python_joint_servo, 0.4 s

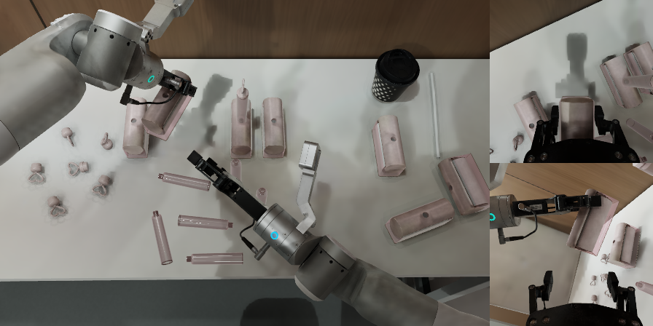R joints 33 39 -67 -106 113 -15 -2, 470 60 170, 68 74 1, 29 -25 -92, 69. L joints -106 25 115 -68 -128 50 18, 621 119 178, 42 -19 -89, -40 -92 0, 46. Camera 146 3 872, 42 -1 -91, 1 -100 2
right.servo_j([0.576, 0.676, -1.177, -1.848, 1.964, -0.260, -0.030])
right.gripper.move(0.069)
left.servo_j([-1.844, 0.437, 2.001, -1.179, -2.233, 0.866, 0.317])
left.gripper.move(0.046)

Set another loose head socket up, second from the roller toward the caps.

right.servo_j([0.668, 0.861, -1.180, -1.802, 1.860, -0.008, 0.166])
right.gripper.move(0.070)
left.servo_j([-1.809, 0.418, 2.006, -1.153, -2.282, 0.820, 0.385])
left.gripper.move(0.001)
